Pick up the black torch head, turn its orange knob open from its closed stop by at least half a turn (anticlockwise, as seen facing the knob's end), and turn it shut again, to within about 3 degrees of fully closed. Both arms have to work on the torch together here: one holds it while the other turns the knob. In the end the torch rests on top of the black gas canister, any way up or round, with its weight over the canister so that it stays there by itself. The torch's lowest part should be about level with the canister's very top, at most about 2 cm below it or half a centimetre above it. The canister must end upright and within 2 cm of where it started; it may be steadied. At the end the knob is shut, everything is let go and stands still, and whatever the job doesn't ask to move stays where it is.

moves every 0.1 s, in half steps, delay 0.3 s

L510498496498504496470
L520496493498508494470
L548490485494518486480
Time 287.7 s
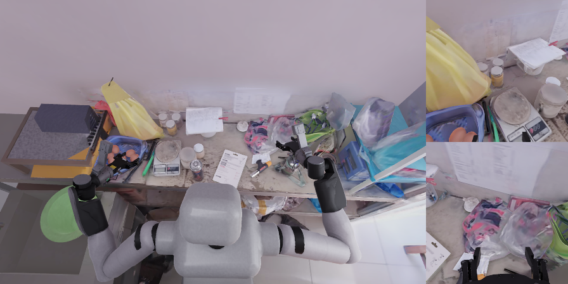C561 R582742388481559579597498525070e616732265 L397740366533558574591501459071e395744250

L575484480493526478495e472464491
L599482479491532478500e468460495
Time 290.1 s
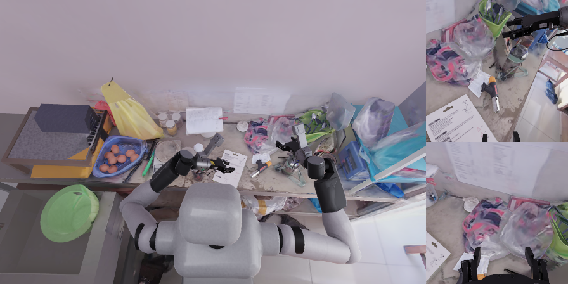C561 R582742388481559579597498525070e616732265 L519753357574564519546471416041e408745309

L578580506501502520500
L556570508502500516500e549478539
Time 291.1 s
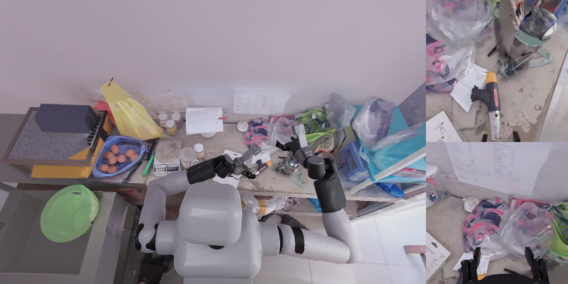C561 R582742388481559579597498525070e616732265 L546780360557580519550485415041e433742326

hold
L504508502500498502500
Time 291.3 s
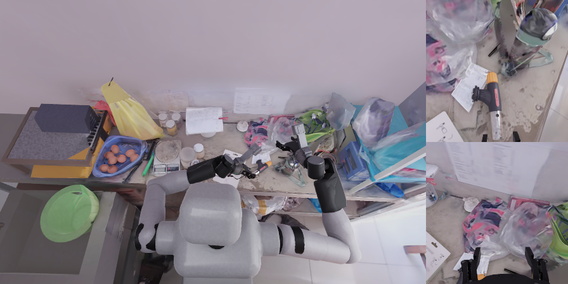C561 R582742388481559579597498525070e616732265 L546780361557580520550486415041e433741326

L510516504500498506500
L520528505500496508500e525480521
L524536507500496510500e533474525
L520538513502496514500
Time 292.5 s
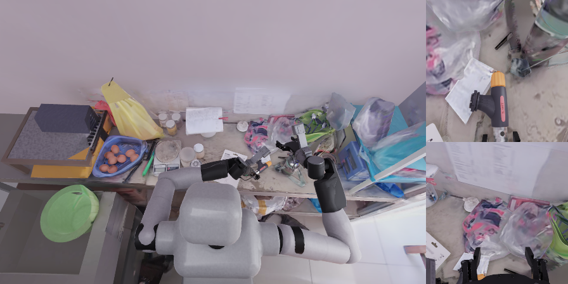C561 R582742388481559579597498525070e616732265 L552793364544587523557493418041e445736332

L498500502502500500480
L500500500502500500479
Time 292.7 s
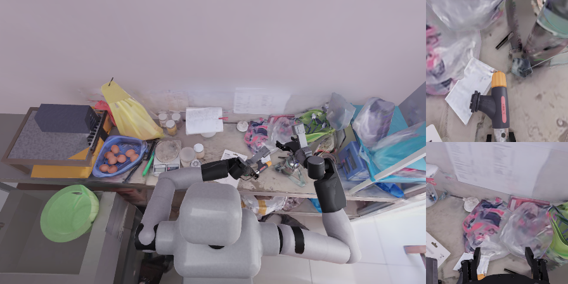C561 R582742388481559579597498525070e616732265 L553794364544587523557492418025e446735332

L500500500500500500479
hold
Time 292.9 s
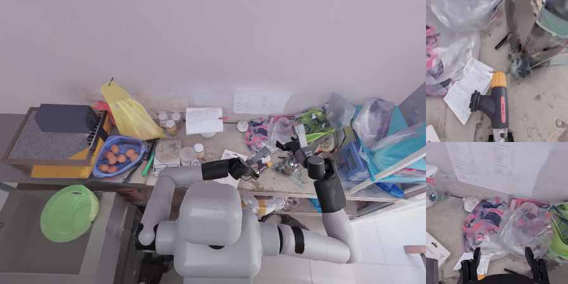C561 R582742388481559579597498525070e616732265 L553794364544587523557492418022e446733333

hold
hold
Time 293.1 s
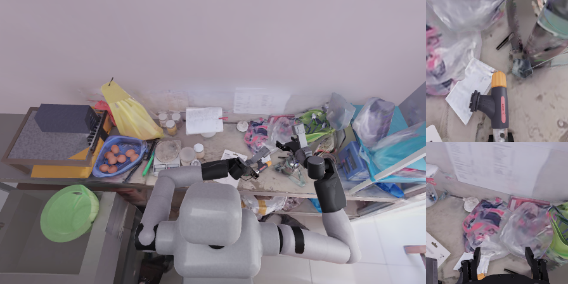C561 R582742388481559579597498525070e616732265 L553794365544587524557493418022e446733333

hold
R496498498500498504475 L492490500502504500490
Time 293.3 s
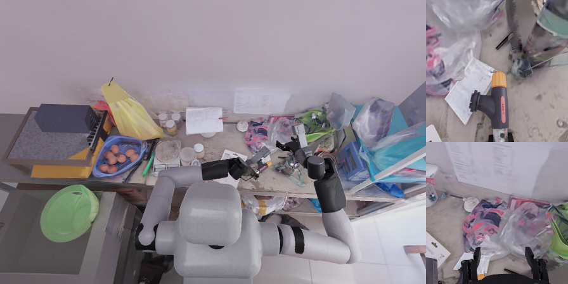C561 R582742388481559579597498525070e616732265 L553794365544587523557493418022e446733333

R492496496500494508475 L484478502504508500490
R480492487499488518484e513474478 L462450507508520502490
R469490479499484526500e513470472 L444428510512530502490
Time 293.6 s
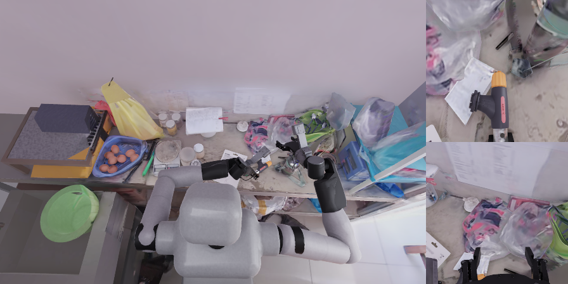C561 R582742388481559578597498525066e616732265 L553794364544587523557493418022e445733333

R461494471497482526500 L431418520516534502490e417408530
R451496467497480528500 L425418520516536502490e413392526
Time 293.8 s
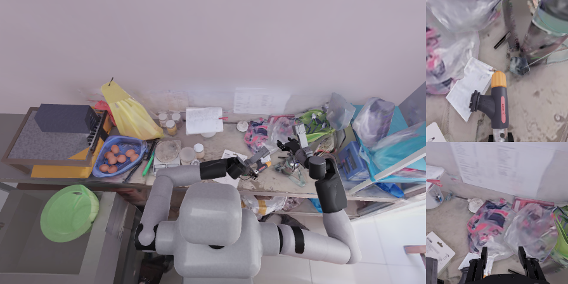C561 R580741388475558578596503529048e617731264 L550791364545587522553494415022e442731334

R445494466499482528500 L425426524516534502490
R447496468499484524500e499498482 L427434524514530502490
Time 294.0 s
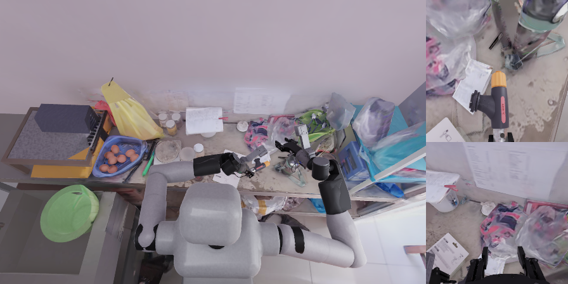C561 R576739385464555576593512535046e618729261 L545784364547586519542497409022e435725337

R441494468499482522500e500492484 L431442520512530500490
R437498466497482520500 L433442520512530500490
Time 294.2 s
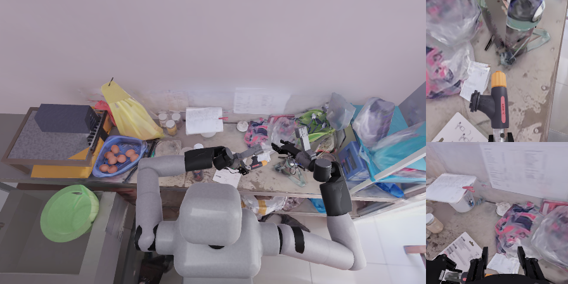C561 R570739382453551572588522542046e617729259 L538776365549585516529501404022e427715339

R429498466497482522500 L427444522512530500490
R421498462497480524500 L423442522510532498490
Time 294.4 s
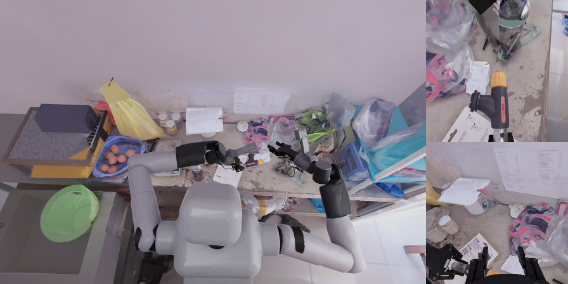C561 R564737379445546569583529547046e616730257 L531770366551585514518505402022e419706338

R413496460499478526500 L415438526510532496490
R405494459499478526500 L411436527510534494490
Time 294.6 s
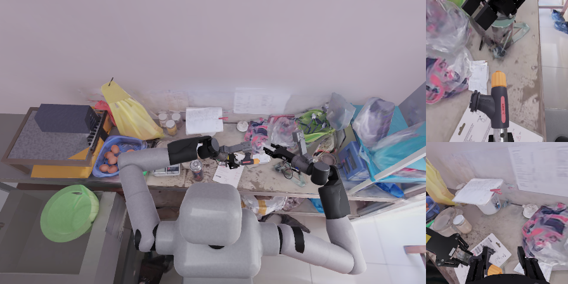C561 R558737375437542565578535552046e616730256 L524765368553584510506508401022e413699336

R401494459499476526500 L409434529506532492490
R401492461499474526500 L409436529504530492490
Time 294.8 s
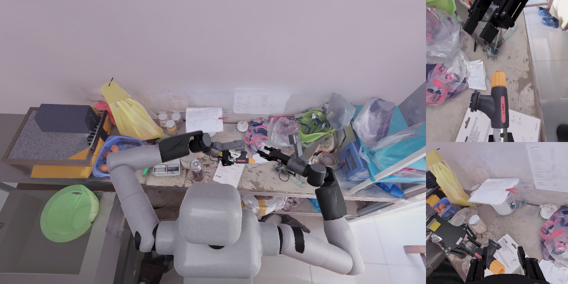C561 R549736371429537560570542557046e615731256 L517759368555584505493511401022e406692333

R417494472499478522500 L423446528502524490490e467502471
R433492480500482516500 L437454524500518490490e477508481
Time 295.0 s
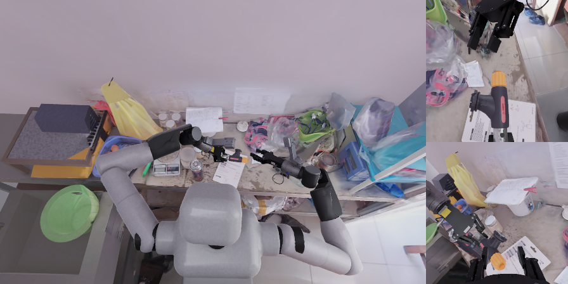C561 R539736367421530554561549562046e614733256 L508753370557582499479514403022e401687329

R458494489500490510500 L462470517498510492490
R474494495500494508500 L476482513498504496490
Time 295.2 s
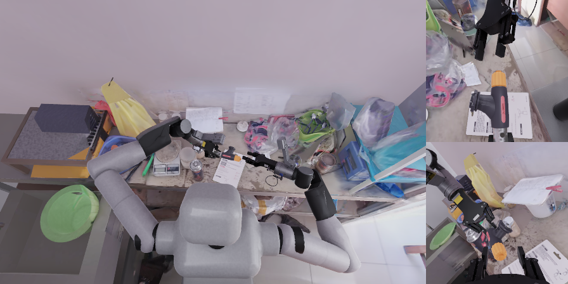C561 R530735364414522547551554567046e614734258 L500747372559580493469515406022e397686325

R488496498 L490490506
R496498500 L496494504
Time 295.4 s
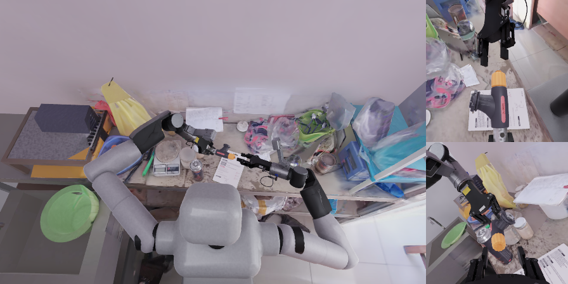C561 R524735362411518542544556570046e614736260 L494743373561578489463516408022e395686324

L500496502
L500496502
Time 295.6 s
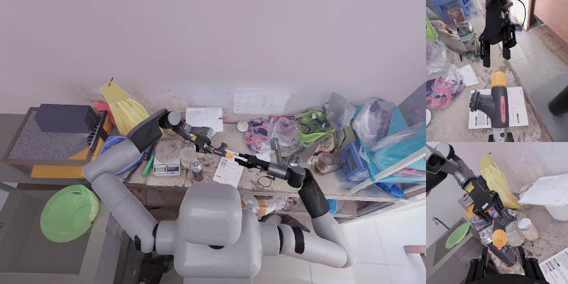C561 R522735361410517540542557570046e613736261 L492742374562578487462515409022e394686323

L502496502
L502496502
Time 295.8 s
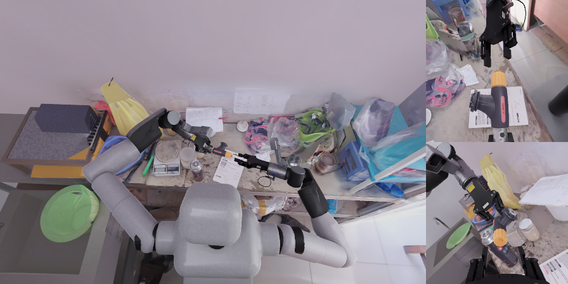C561 R522734361410516540542558570046e613737262 L492741374562577487462515409022e394686323

hold
hold
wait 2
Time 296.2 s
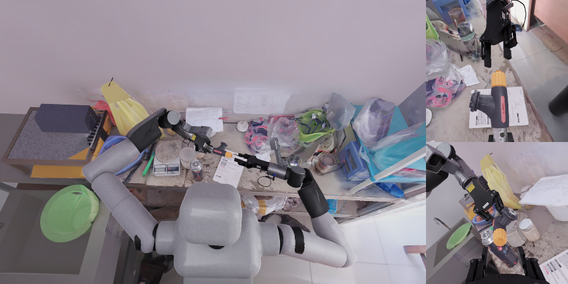C561 R522734361410516540541558570046e613737262 L492741374562577487462515409022e394686323

R490502502
R482502505
R470504511
R460504513
R460502513
